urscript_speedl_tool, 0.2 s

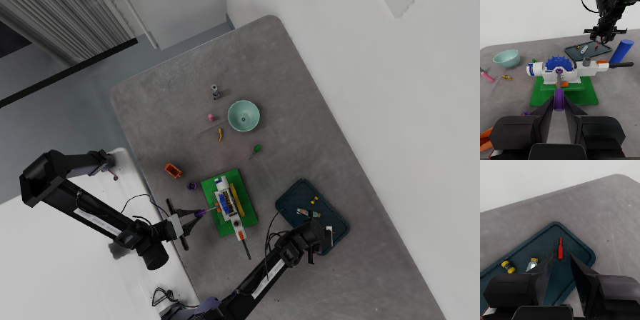R 288 878 -170, 71 70 -4, -3 -2 -100, 31. L -141 822 -93, 79 51 35, 36 8 -93, 17. Camera 936, 0 99 11, 100 0 0

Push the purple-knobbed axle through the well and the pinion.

speedl(in_tool([0.000, 0.000, 0.000, 0.00, 0.00, 0.00]), a=5) # right
rq_move(162) # right
speedl(in_tool([0.011, -0.003, 0.023, 0.00, 0.00, 0.00]), a=5) # left
rq_move(255) # left
